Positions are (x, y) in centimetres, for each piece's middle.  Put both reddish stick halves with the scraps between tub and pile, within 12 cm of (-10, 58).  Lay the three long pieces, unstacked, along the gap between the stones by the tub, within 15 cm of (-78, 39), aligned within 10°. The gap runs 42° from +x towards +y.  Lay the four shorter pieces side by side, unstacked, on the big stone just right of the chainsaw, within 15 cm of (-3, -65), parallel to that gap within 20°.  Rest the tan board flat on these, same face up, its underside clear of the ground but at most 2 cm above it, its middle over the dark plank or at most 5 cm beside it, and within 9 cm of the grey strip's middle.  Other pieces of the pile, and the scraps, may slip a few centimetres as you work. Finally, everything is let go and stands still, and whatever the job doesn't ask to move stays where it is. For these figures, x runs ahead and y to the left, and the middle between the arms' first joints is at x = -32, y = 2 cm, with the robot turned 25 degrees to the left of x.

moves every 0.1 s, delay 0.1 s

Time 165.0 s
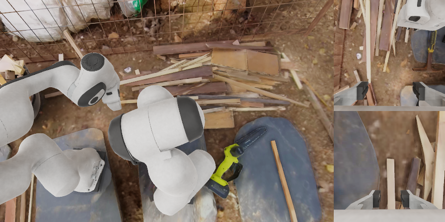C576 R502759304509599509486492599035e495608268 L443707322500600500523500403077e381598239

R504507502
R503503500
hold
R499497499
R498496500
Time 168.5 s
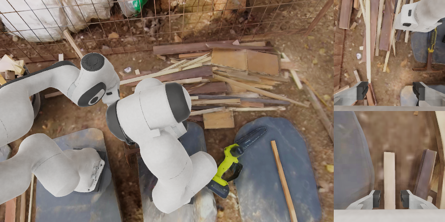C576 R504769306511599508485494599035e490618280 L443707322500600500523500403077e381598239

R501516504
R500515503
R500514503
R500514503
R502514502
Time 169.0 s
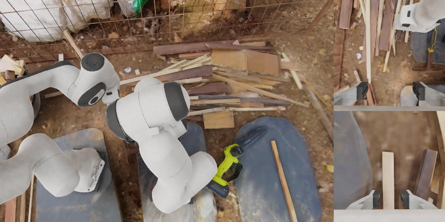C576 R504770307510599508485493599035e489620281 L443707322500600500523500403077e381598239

R503513500
R504510498
R503506498
R502502497
R501500497
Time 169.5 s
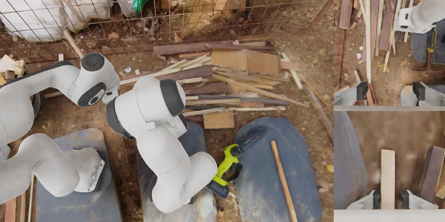C576 R504773308510599509485492599035e487624284 L443707322500600500523500403077e381598239

R501500497
R501500497
R501500497
R501500497
R501500497
R501500497
R501500497
R501500497
R501500497499500499466
R501500497499500499466
R501499499500500499478
R501499499500500499479
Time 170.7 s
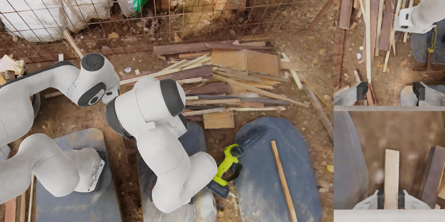C576 R504773307510599509485493599022e487624284 L443707322500600500523500403077e381598239

R501499499500500499479
R501492499
R501484500
R502471504
R503459508
R502453509
R500451508
R499459503
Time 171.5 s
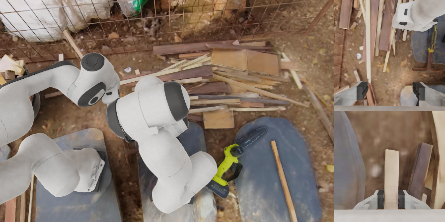C576 R506769310512599509486493599022e489619281 L443707322500600500523500403077e381598239

R499468501500498502490
R498477498500497502490
R498483496499497501490
R499486495499497501490
R499486495499497501490
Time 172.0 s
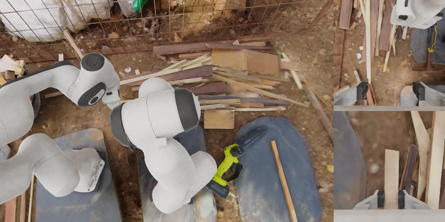C576 R506763312512599509487493599022e494613275 L443707322500600500523500403077e381598239

R499486495
R498487496
R497489498
R496492500
R497496501
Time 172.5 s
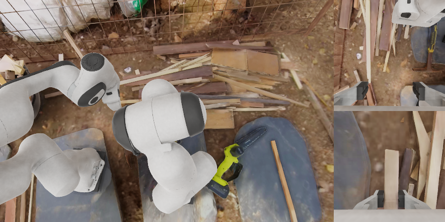C576 R506760310511599508484494599022e497610272 L443707322500600500523500403077e381598239

R499500502
R500503502
R501504501
R501504501
R501504501
R501504501
R501504501
R501504501
R501504502
R501503502
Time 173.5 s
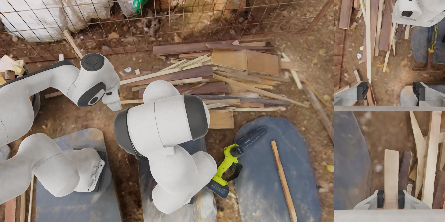C576 R505759310510599508484493599022e498609270 L443707322500600500523500403077e381598239

R501502503
R500501503
R499501503
R499500502
hold
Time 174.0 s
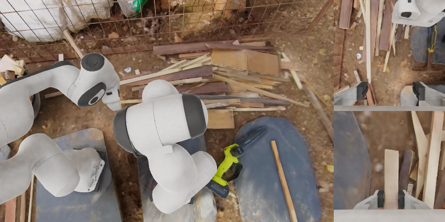C576 R506759310511599508484494598022e497609271 L443707322500600500523500403077e381598239

hold
hold
hold
R514496499500503500490
R528492500499506500490
R528491499499506500490
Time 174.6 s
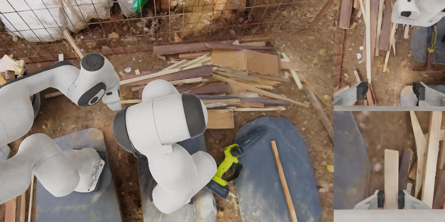C576 R507759311511599509485493599022e498609271 L443707322500600500523500403077e381598239

R536488496498507501490
R540485494498506502490
R545481492497506502490
R534481492498504503490
R533478490498503504490
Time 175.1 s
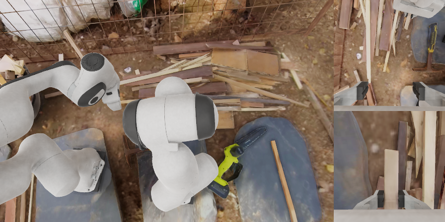C576 R521758312514599507497493600022e504609273 L443707322500600500523500403077e381598239

R533477488498503504490
R538476486498504504490
R530479487498502504490
R531478486499502504490
R532478485499502504490
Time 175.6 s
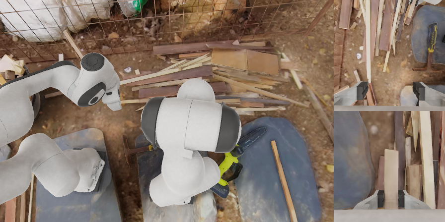C576 R536754311513599504505495600022e515605269 L443707322500600500523500403077e381598239

R536478484499502504490
R527480486499501504490
R529480485500501504490
R531479484500501504490
R536479483499502504490
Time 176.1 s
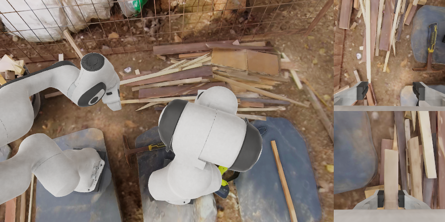C576 R550751307512599503510496599022e524603263 L443707322500600500523500403077e381598239

R527481485499501504490
R528480485500501504490
R530479486500501504490
R536479484500502504490
R528481487500501503490
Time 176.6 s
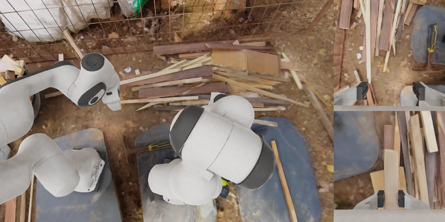C576 R563748302509600501515497599022e529601257 L443707322500600500523500403077e381598239

R531480488500501503490
R532480487500502503490
R538480485500502504490
R531482487501501503490
R533482485501502503490
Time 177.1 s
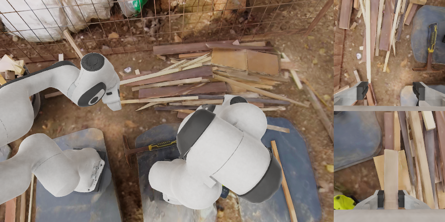C576 R576744298508600500520498598022e532600253 L443707322500600500523500403077e381598239

R534482484501504504490
R538482481501505504490
R530483485501503504490
R531485483501505504490
R532487481501507504490
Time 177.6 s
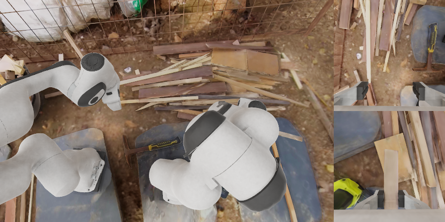C576 R590741293506600500527498596022e534600251 L443707322500600500523500403077e381598239

R536488477501509504490
R529490481501506504490
R531493478501508504490
R532497476501511504490
R534499474501513504490
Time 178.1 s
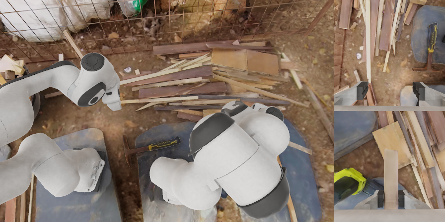C576 R601739286504600502540497592022e537600249 L443707322500600500523500403077e381598239

R536503469501516504490
R536505466501518504490
R527505473500514503490
R526507472500515503490
R526508471501516504490
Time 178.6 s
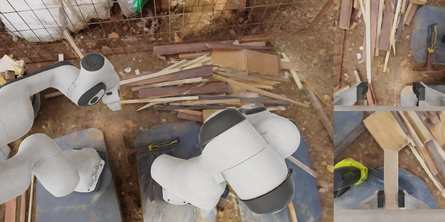C576 R613740276504600503560496580022e541602251 L443707322500600500523500403077e381598239

R521507476501514504490
R524509472502514504490
R525510470502516504490
R522509474502513504490
R523511471502514504490
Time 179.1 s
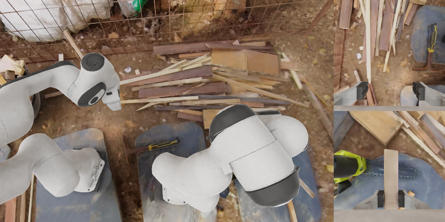C576 R621743265503600503576496565022e547605254 L443707322500600500523500403077e381598239

R524513470502515504490
R522513473503514503490
R523515470503514504490e528514496
R523517469503515504490
R523517469503515504490
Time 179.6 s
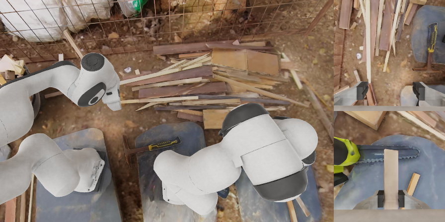C576 R629748253503600502588497547022e555610255 L443707322500600500523500403077e381598239

R524518468503516504490
R525519468503516504490
R525519470503516504490
R522524474503514503490
R519527480504512503490
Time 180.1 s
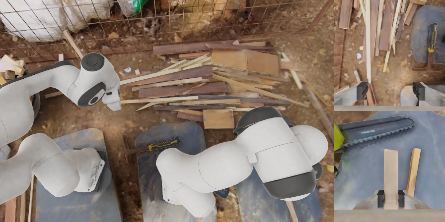C576 R637755239501600502596498528022e565616255 L443707322500600500523500403077e381598239

R515527486504510503490
R512520493504506502490
R509517498503503502490
R507513502504501501490
R506511504504500500490e510507490
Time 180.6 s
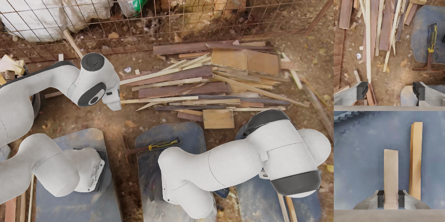C576 R640764233499600502598501517022e574624255 L443707322500600500523500403077e381598239

R506509504504500500490
R506505502503499500490
R506504500503499499490
R507504500503499499490
R506505501503499499490
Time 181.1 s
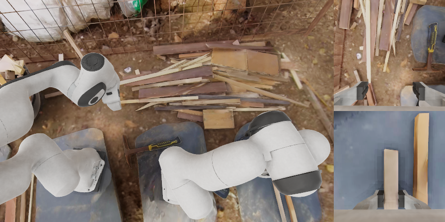C576 R640769234498600503599501516022e576627255 L443707322500600500523500403077e381598239

R506505501503499499490
R506503501503498499490
R507500501503498499490
R507498501503498499490
R507497501503498499490
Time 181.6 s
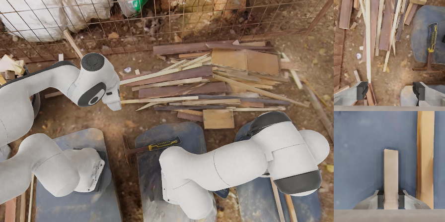C576 R640771234498600502599501516022e578629255 L443707322500600500523500403077e381598239

R507497501503498499490
R507497501503498499490
R507497501503498499490
R507497501503498499490
R507497501503498499490
R507497501503498499490
R507497501503498499490
R507497501503498499490
R507497501503498499490
R507497501503498499490 L502500501e502499502
R507497501503498499490 L508499507501501503500e509498508
R507497501503498499490 L518497514504502507500e521496516
R507497501503498499490 L534496523506503512500e536495527
R507497501503498499490 L553499529509505516500e554495540
R507497501503498499490 L573505533510507520500e572497552
R507497501503498499490 L593514532511508521500e588503561
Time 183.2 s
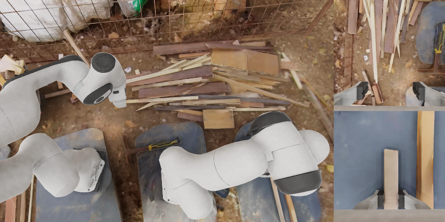C576 R640771234498600502599501516022e578629255 L450703327492599510519512403077e387597243

R507497501503498499490 L611524527512509521500e599512566
R507497501503498499490 L628535518514510518500e606524567
R507497501503498499490 L596533512509507513500e582523553
R507497501503498499490 L603540503509507509500e582532549
R507497501503498499490 L610545492510508506500e582542544
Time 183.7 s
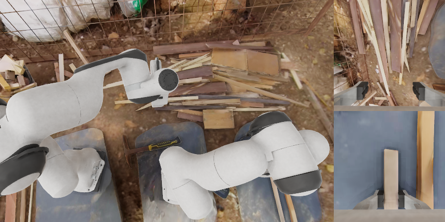C576 R640771234498600502599501516022e578629255 L488709332476592531502532405077e415601259

R507497501503498499490 L627550477512509503500e586553541
R507497501503498499490 L600541477508506502500e567545531
R507497501503498499490 L603549465506505499500e569554529
R507497501503498499490 L602554460506503495500e567562526
R507497501503498499490 L607558451506502491500e567570523
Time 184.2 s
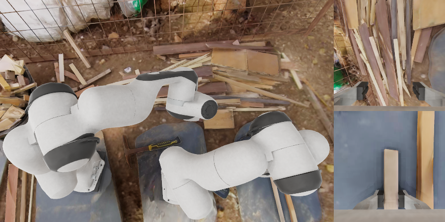C576 R640771234498600502599501516022e578629255 L525723322480587546492545411077e439615270

R507497501503498499490 L606561442504500489500e566577518
R507497501503498499490 L596561441501498489500e560579513
R507497501503498499490 L580557448500496490500e551576509
R507497501503498499490 L563548460499494491500e540568506
R507497501503498499490 L547538473498494492500e529556505
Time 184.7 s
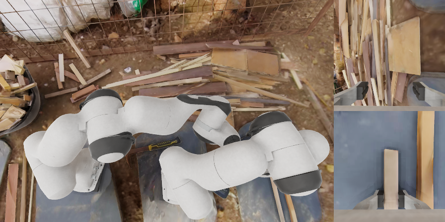C576 R640771234498600502599501516022e578629255 L559742299495586551496551414077e458636274

R507497501503498499490 L531526485498494495500e519541504
R507497501503498499490 L518515495498495498500e511526503
R507497501503498499490 L509507500499496500500
R507497501503498499490 L505504501
R507497501503498499490 L502503500
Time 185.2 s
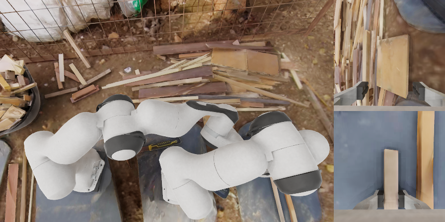C576 R640771234498600502599501516022e578629255 L569749293499587550503550414077e465647275

R507497501503498499490 L501504499
R507497501503498499490 L500505498
R507497501503498499490 L501506498
R507497501503498499490 L501505498
R507497501503498499490 L501504499
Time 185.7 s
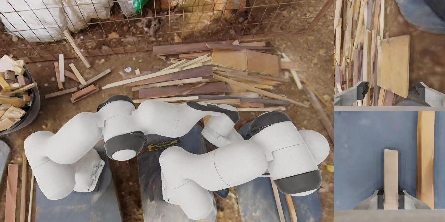C576 R640771234498600502599501516022e578629255 L569749293498586550504550414077e465648275

R507497501503498499490 L501502500
R507497501503498499490
R507497501503498499490
R507497501503498499490 L500498500
R507497501503498499490 L499498499
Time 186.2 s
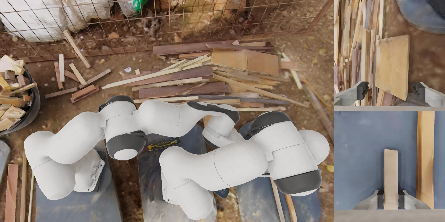C576 R640771234498600502599501516022e578629255 L569750293497587550504550413077e465649275

R507497501503498499490
R507497501503498499490
R507497501503498499490
R507497501503498499490
R507497501503498499490
R507497501503498499514
R507497501503498499511
R507497501503498499511
R506497501503498499500
R505497500503498500500
R503497500
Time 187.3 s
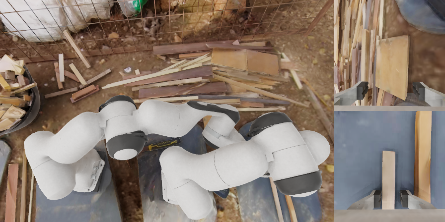C576 R641771234499600503599500517033e578629254 L569750293497587550504550413077e466649275

R501497500
R499485501 L498512500500502500500
R498473501 L498525500500503500500
R498460501 L498532504500503500500
R497451501 L501535508500503499500
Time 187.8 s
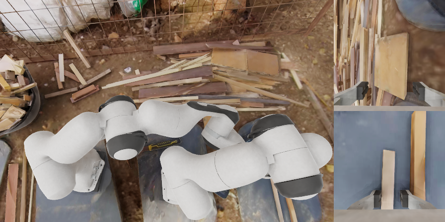C576 R643769233499600505598500518033e578628253 L568752293497587550503550413077e466650275

R493449502 L504534510500502498500
R489456503 L507528510500502498500
R485464503 L509522509500501497500
R484471503499502502500 L511517508500501497500
R484476502499502502500 L512515508500501497500
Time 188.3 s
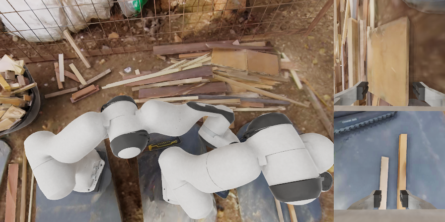C576 R645756233501600507598498520033e571620252 L566761295496586550500550414077e467653276

R485479502498502502500 L511514507500501497500
R485481502498502503500 L511514507500501497500
R486484502498502503500 L511513506499501497500
R486487502499502502500 L511514507499501497500
R487490502499503502500 L511515507499501497500
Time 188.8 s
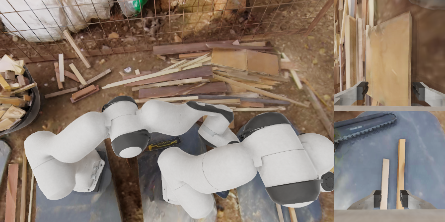C576 R645751234501600506598498520033e568617251 L566762296496586550501550414077e467655276

R487491501499503502500 L510517508500501497500
R487492501499502502500 L510515507500501497500
R487492501499502502500 L510513506500501497500
R489492501 L510511505500501497500
R492493502 L510509505500501497500
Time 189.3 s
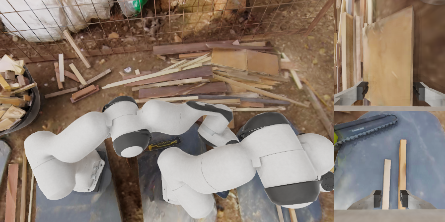C576 R643751234500600506598499519033e567616251 L566764297497586550501550413077e467657277

R496495501 L509509504
R499498500 L506507503
L504504501
R502503499 L502501499
R502503499 L501498499
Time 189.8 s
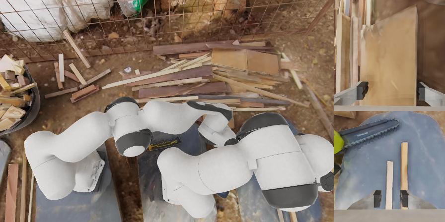C576 R641748234499600506598500517033e564614250 L569767299499587550501550413077e468660277

R502503499 L499498499
R502503499 L498498500
R502503499 L498499500
R502503499 L498499500
R502503499 L498499500
R502503499 L498499500
R502503499 L498499500
R502503499 L498499500
R502502499 L498499500
R503502500 L498499500
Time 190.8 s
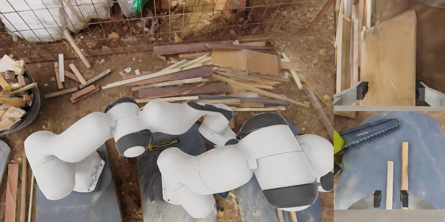C576 R641749234499600506598500517033e564614251 L569767298499587550501550413077e468660277

R503501500 L498499500
R503500500 L498499500
L498499500
L498498502
L497497505
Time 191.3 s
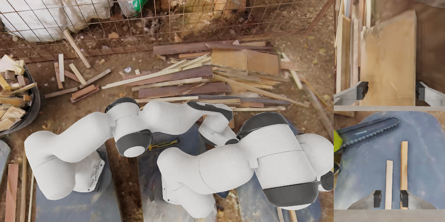C576 R642749234499600505598500518033e565614251 L569767298499587550501550413077e468660277

L498494506
L498491506
L499486505
L499483505
L498478506
